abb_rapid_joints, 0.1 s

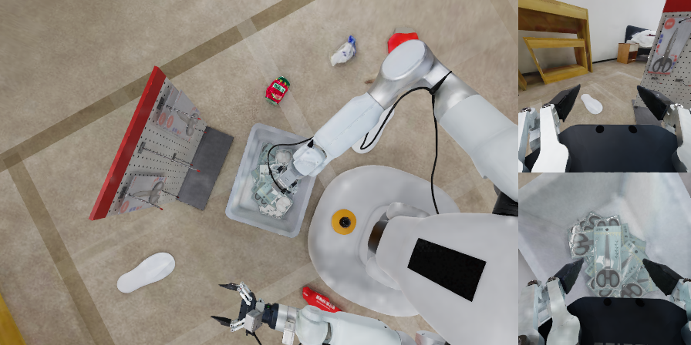R joints -6 50 -68 94 56 -40 2, 389 -46 123, 17 33 -93, 90 -44 0, 95. L joints 91 -83 -46 -120 -14 4 -1, 451 365 394, 98 18 -11, 18 -98 0, 95. Camera 465 -18 1184, 1 -4 -100, -93 -37 0
T_ROB_R: MoveAbsJ [-6.1,50.5,-68.4,94.1,56.0,-40.2,1.6], vmax, fine, tool0;
T_ROB_R: g_MoveTo 95.4;
T_ROB_L: MoveAbsJ [90.7,-83.3,-46.3,-119.6,-14.3,4.2,-0.8], vmax, fine, tool0;
T_ROB_L: g_MoveTo 95.4;

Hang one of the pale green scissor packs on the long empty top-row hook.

T_ROB_R: MoveAbsJ [-4.3,52.1,-71.5,92.8,58.3,-39.1,2.4], vmax, fine, tool0;
